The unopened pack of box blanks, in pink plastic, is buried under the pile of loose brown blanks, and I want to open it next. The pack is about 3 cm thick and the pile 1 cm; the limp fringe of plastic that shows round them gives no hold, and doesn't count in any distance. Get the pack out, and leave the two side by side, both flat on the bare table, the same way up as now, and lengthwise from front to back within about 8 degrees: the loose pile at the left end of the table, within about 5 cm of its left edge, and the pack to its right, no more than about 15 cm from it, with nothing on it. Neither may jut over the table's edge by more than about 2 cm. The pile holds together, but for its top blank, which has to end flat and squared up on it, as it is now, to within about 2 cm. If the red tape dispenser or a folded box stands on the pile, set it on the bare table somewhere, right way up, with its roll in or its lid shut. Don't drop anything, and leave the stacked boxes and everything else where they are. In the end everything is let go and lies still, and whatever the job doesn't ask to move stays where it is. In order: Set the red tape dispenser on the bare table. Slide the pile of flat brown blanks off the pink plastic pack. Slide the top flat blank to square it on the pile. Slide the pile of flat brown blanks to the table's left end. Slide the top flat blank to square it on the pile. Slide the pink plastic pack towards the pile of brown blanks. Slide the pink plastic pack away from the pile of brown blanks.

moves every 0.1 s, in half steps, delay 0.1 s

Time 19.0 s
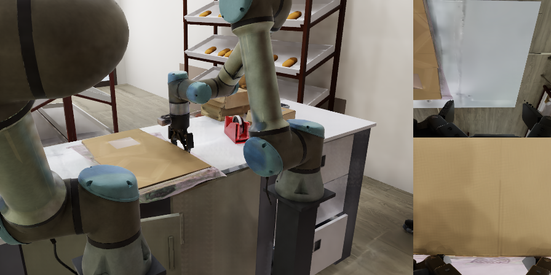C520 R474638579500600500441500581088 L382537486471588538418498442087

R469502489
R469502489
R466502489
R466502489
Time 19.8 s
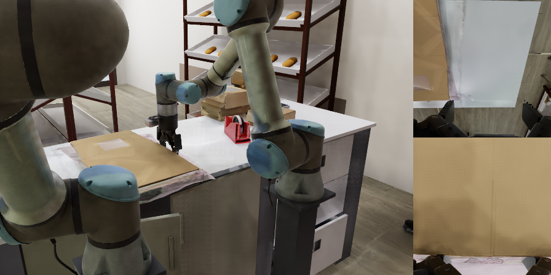C520 R463638575500600500441500581088 L382537486471588538418498442087

R469502489
R469502489
R466502489
R466502489
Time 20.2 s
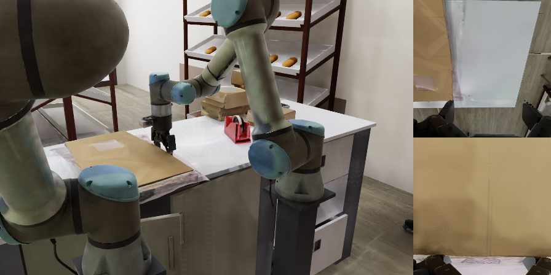C520 R457638574500600500441500581088 L382537486471588538418498442087

R466502489
R466502489
R467502490
R474502492
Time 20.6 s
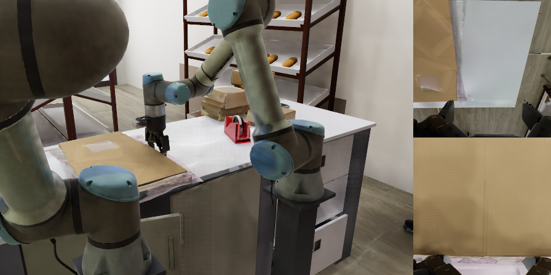C520 R452638572500600500441500581088 L382537486471588538418498442087

R482502493
R489502494
R490502496
R501498504
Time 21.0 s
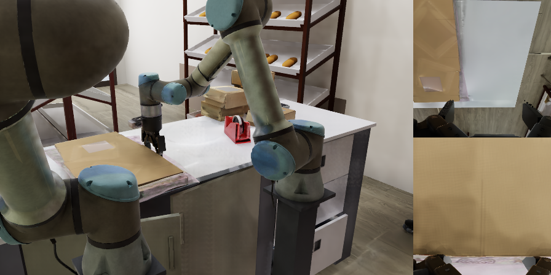C520 R449638571500600500441500581088 L382537486471588538418498442087

R509494511
R506486520
R496482524
R488480527
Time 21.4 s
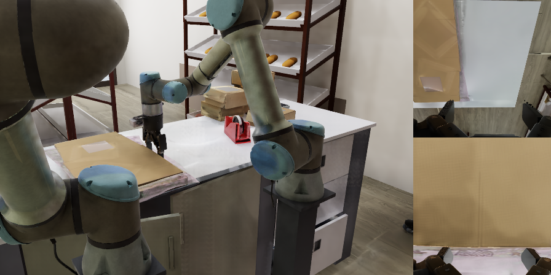C520 R449637573500600500441501581088 L382537486471588538418498442087

R486480526
R489482523
R488482524
R489484526
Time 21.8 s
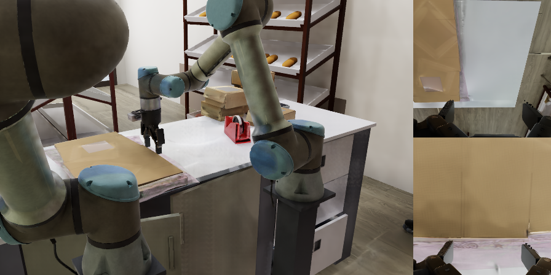C520 R447633578500600500441500581088 L382537486471588538418498442087

R488484527
R489484526
R488482524
R493490516
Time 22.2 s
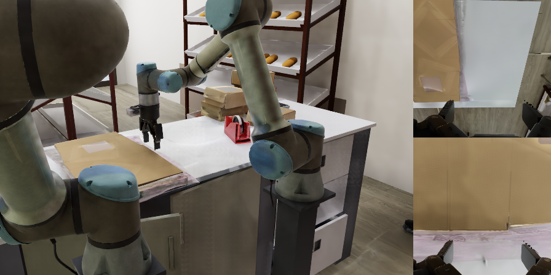C520 R445629582500600500441500581088 L382537486471588538418498442087

R497498506
hold
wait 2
R507504490
R513506481
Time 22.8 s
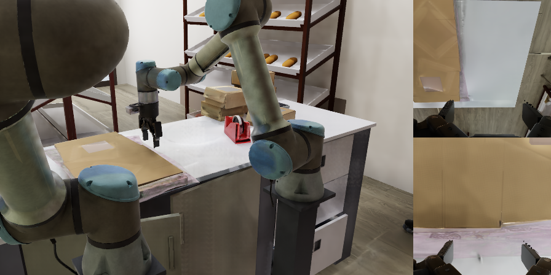C520 R445629583500600500441500581088 L382537486471588538418498442087

R518506473
R515504473
R517504472
R517504474
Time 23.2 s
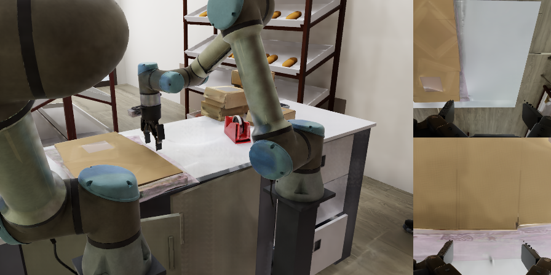C520 R448630579501600499441501581088 L382537486471588538418498442087

R518502473
R517502474
R517502472
R517504474
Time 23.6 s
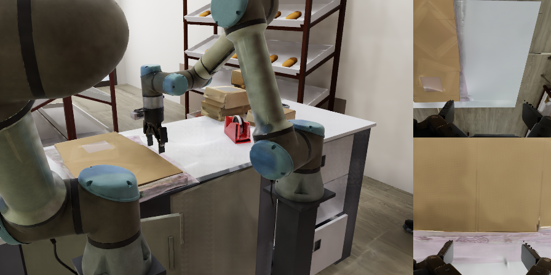C520 R451631574501600499441501581088 L382537486471588538418498442087

R510506473
R503506472
R490502476
R484500482
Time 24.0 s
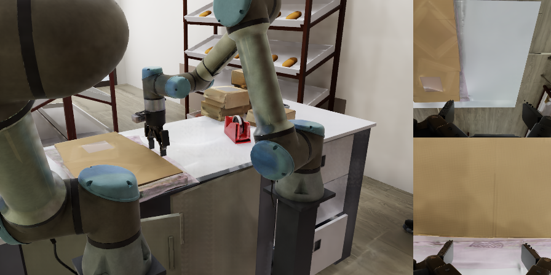C520 R453633569501600499441501581088 L382537486471588538418498442087

R476498488
R473500485
R470500482
R470500482
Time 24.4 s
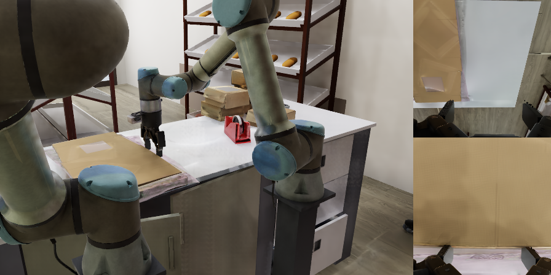C520 R449632567500600500441500581088 L382537486471588538418498442087

R470500482
R470500482
R470500482
R470500482
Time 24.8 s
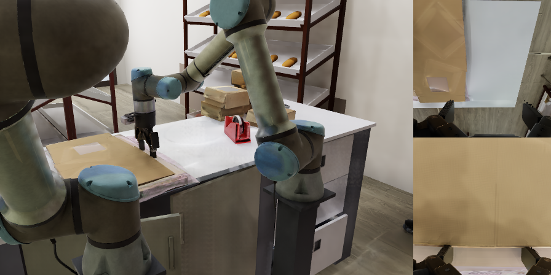C520 R444632564500600500441500581088 L382537486471588538418498442087

R477500486
R477500486
R477500486
R470500482
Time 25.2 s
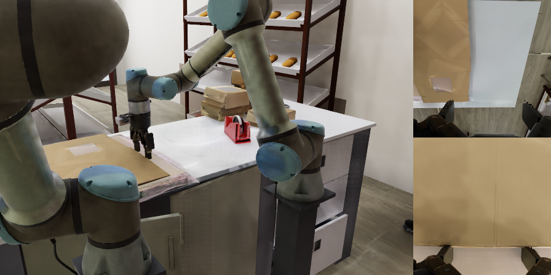C520 R439632561500600500441500581088 L382537486471588538418498442087

R470502482
R467502482
R469500483
R470500482
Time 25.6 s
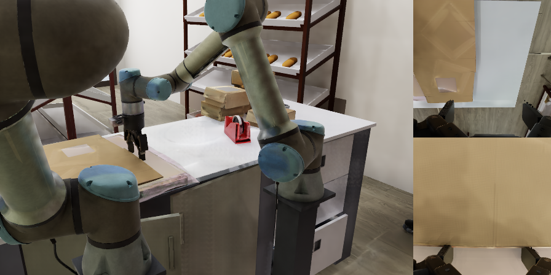C520 R434632558500600500441500581088 L382537486471588538418498442087

R470500482
R477502486
R477500486
R477500486
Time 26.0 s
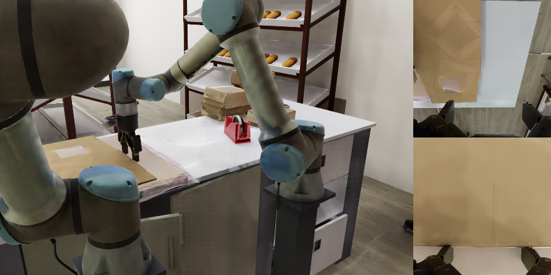C520 R430632556500600500441500581088 L382537486471588538418498442087

R470500482
R470502482
R469500481
R470500482
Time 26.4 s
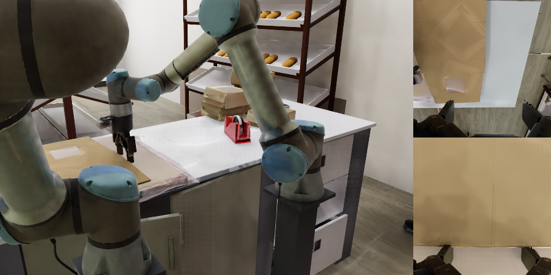C520 R425632553500600500441500581088 L382537486471588538418498442087

R470500482
R470502482
R477500486
R477500486
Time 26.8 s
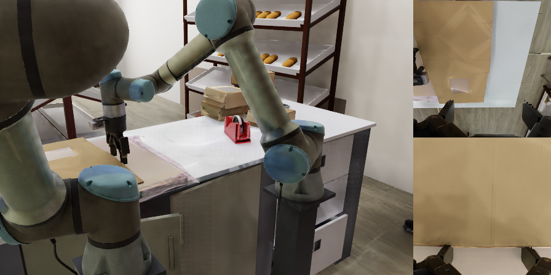C520 R420632550500600500441500581088 L382537486471588538418498442087

R477500486
R470500482
R470500482
R469500481
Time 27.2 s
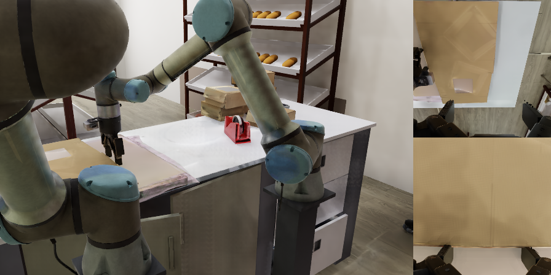C520 R416632548500600500441500581088 L382537486471588538418498442087

R469502481
R470502482
R470502482
R479500488
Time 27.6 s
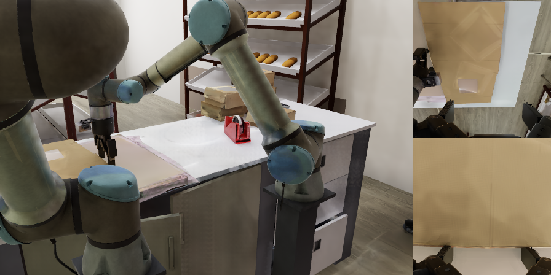C520 R410632545500600500441500581088 L382537486471588538418498442087

R477500486
R477500486
R470500482
R470500482
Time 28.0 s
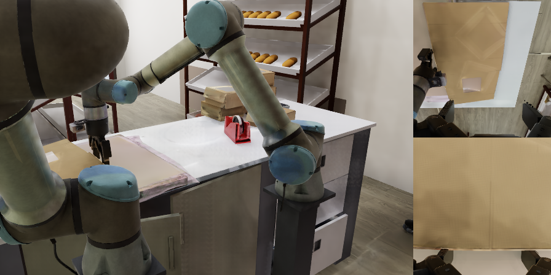C520 R406632542500600500441500581088 L382537486471588538418498442087

R470500482
R470500482
R470500482
R469500481
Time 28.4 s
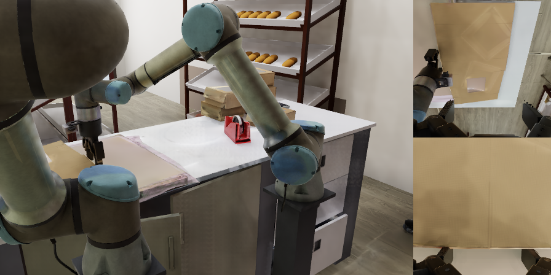C520 R401632539500600500441500581088 L382537486471588538418498442087

R477500486
R479502488
R477502486
R470500482
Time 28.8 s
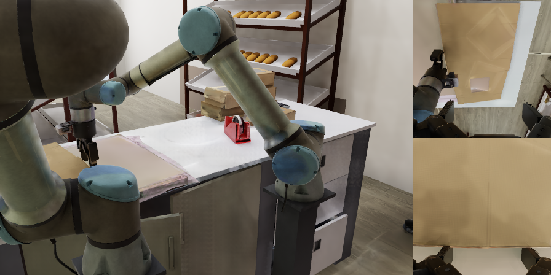C520 R397632537500600500441500581088 L382537486471588538418498442087

R470500482
R470500482
R470502482
R470500482
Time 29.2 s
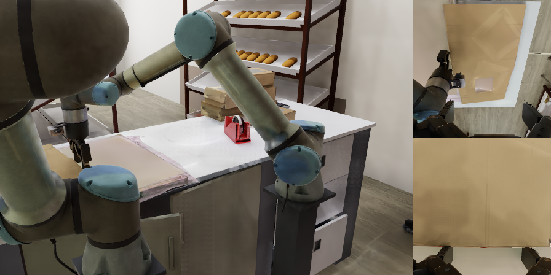C520 R392632534500600500441500581088 L382537486471588538418498442087

R470502482
R479502488
R481502487
R481500487
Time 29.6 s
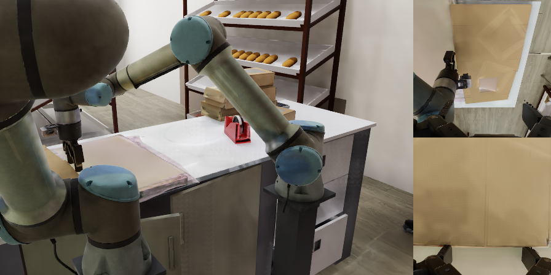C520 R387632532500600500441500581088 L382537486471588538418498442087

R477500486
R480502486
R483502489
R483500489
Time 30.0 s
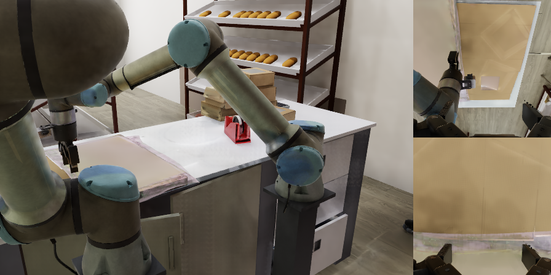C520 R384632530500600500441500581088 L382537486471588538418498442087

R486500492
R486500492
R489502492
R490500493
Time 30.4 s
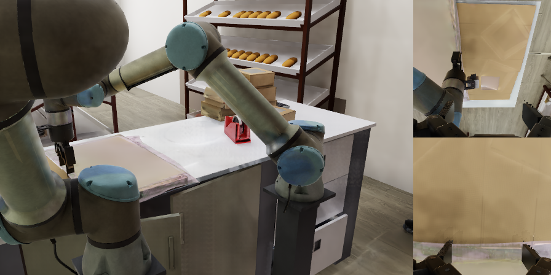C520 R381632528500600500441500581088 L382537486471588538418498442087

R491502494
R491500494
R491502494
R491500494
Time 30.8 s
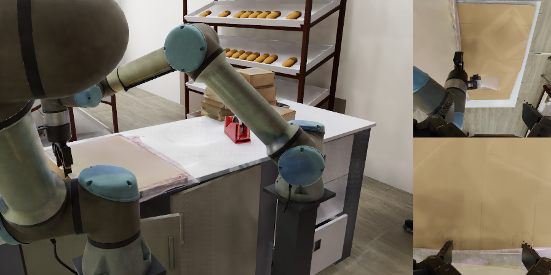C520 R380632527500600500441500581088 L382537486471588538418498442087

R493502496
R493500496
R496500496
R494500497
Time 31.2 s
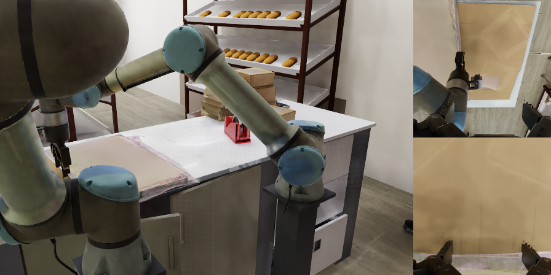C520 R378632527500600500441500581088 L382537486471588538418498442087

R496502496
R493502496
R494500494
R494500497
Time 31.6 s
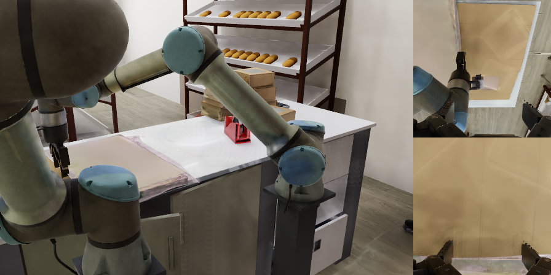C520 R378632526500600500441500581088 L382537486471588538418498442087

R496500496
R494502497
R494500494
R497502497
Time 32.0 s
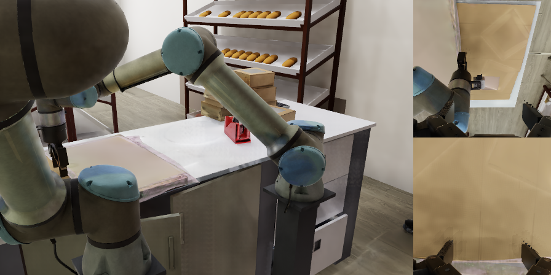C520 R377632526500600500441500581088 L382537486471588538418498442087

R497500497
hold
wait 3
R507508493500504500500
R514516486
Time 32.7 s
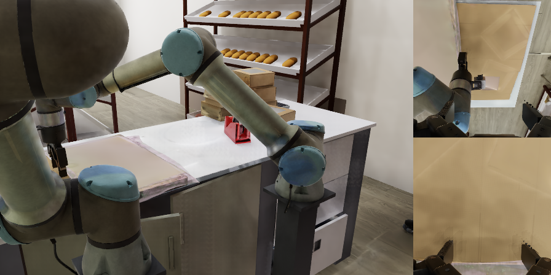C520 R376632525500600500441500581088 L382537486471588538418498442087

R518522481500506500500
R511510486
R517506491
R525500494
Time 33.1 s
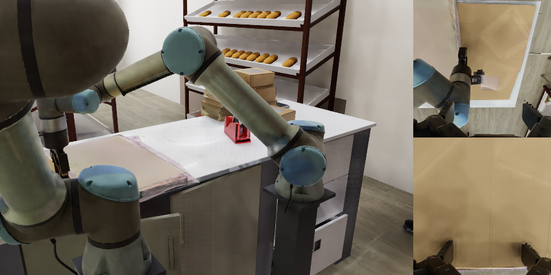C520 R379636523501600500443501582088 L382537486471588538418498442087

R523498497
R520496508
R519496518
R526494525
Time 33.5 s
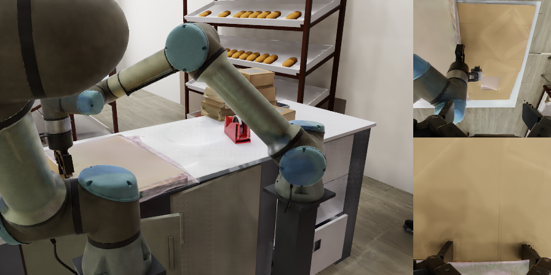C520 R383637523501600500443501582088 L382537486471588538418498442087

R523494525
R523494525
R517496520
R520496520
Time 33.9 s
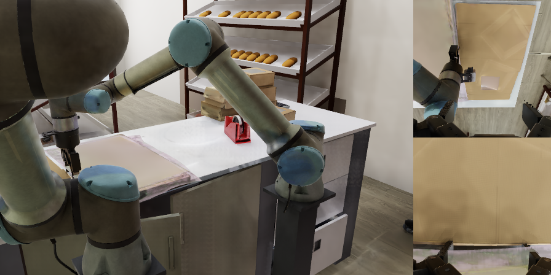C520 R387637526501600499443501582088 L382537486471588538418498442087

R520496522
R524496527
R523496525
R523496522
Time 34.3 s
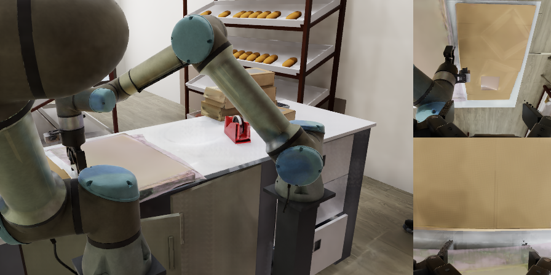C520 R391637530500600499443501582088 L382537486471588538418498442087

R521496521
R514496517
R510496513
R501494504
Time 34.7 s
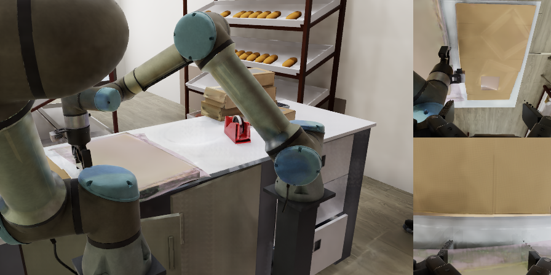C520 R394637533500600499443501582088 L382537486471588538418498442087

R496492499
R489490494
R490480493
R493474496
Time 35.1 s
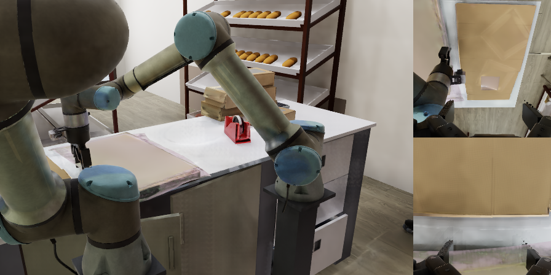C520 R393635532500600499443501582088 L382537486471588538418498442087

R497466497
R494462500
R496472499
R497484500
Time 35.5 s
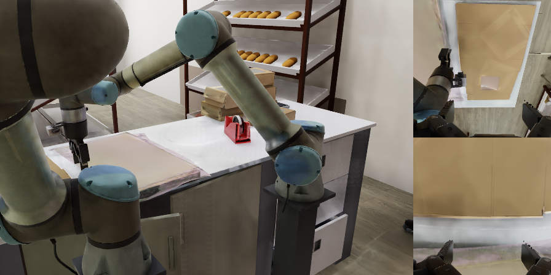C520 R392631532501600499443501582088 L382537486471588538418498442087

R500494500
R499494501
R499496501
R499494501
hold
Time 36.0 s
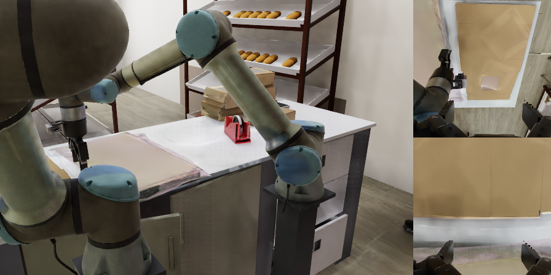C520 R392630532500600499443501582088 L382537486471588538418498442087

hold
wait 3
R504500499
R511498494500494500500
R521494487501484501500
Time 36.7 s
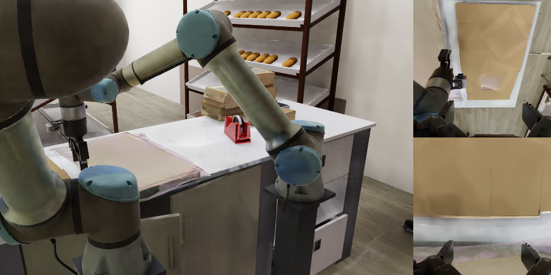C520 R392629531500600500443501582088 L382537486471588538418498442087

R531490480501474501500
R542488474500468500500
R555486470500462500500
R565486465500454500500
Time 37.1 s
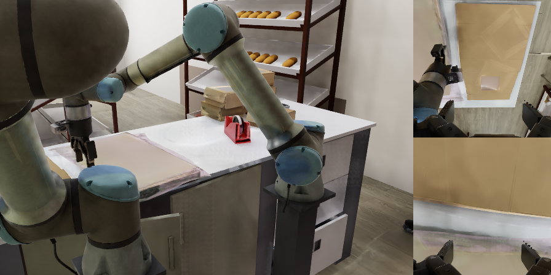C520 R399628528500600500431500572088 L382537486471588538418498442087

R575486458500450500500
R582486457500446500500
R590488454499442501500
R596490454500438503500
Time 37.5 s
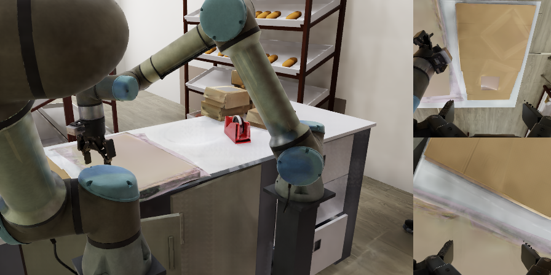C520 R413625521501600500412500547088 L382537486471588538418498442087

R601494451500438500500
R606496449500438500500
R608498452500438500500
R608502455499438501500
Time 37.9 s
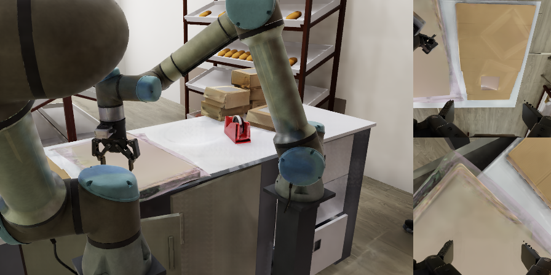C520 R431624512500600500401500510088 L382537486471588538418498442087

R607506456500440500500
R603508458500442500500
R599510462501446501500
R592512466500450500500
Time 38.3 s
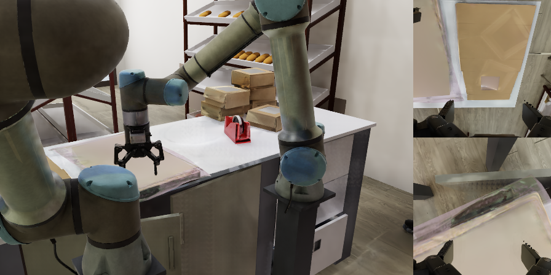C520 R451625504500600500404500473088 L382537486471588538418498442087

R582512471500456500500
R570512474500462500500
R558510478500470500500
R542508485500478500500
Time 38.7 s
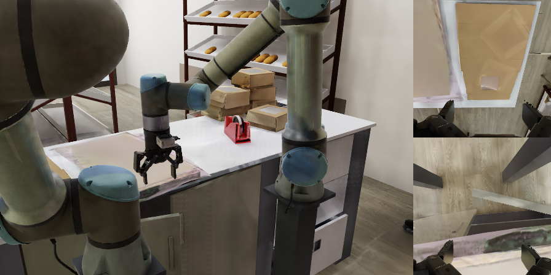C520 R465627499500600500414500449088 L382537486471588538418498442087

R525504491500486500500
R511502497500492500500
hold
hold
